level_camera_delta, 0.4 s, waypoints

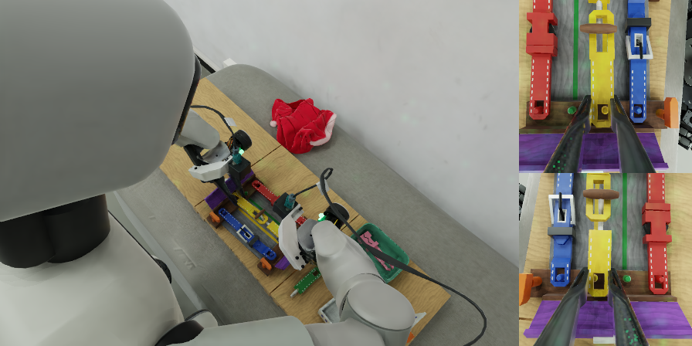R 46 671 295, -46 76 45, 69 0 72, 17. L -43 669 376, 43 80 -42, -68 -2 -73, 17. Camera 755, 0 84 55, 100 0 0

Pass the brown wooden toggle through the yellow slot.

R496506500499499499483 L498506500500500500483
